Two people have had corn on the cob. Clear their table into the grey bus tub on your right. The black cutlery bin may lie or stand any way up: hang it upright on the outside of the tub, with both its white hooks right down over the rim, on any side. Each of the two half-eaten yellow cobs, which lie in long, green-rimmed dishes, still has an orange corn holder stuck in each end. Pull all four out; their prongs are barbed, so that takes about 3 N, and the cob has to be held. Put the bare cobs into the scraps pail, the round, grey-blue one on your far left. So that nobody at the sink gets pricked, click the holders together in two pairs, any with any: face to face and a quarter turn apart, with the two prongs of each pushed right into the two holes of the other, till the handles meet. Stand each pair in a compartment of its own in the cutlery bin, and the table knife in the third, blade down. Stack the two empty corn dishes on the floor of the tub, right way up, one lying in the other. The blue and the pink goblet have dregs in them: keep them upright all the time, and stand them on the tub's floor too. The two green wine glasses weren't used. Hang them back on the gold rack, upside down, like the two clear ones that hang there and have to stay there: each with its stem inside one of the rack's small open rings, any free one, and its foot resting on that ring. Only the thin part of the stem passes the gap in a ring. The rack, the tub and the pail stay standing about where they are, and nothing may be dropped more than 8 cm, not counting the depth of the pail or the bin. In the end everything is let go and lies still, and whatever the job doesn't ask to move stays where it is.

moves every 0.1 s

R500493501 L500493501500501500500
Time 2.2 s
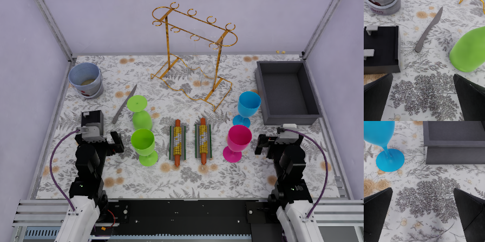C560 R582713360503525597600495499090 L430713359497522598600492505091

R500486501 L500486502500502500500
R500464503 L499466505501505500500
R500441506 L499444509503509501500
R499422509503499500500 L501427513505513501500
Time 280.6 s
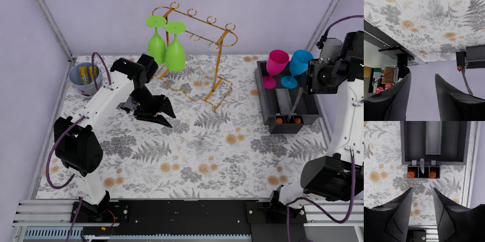C560 R601666379498579562600499504029 L490689359540591486533499594035

done
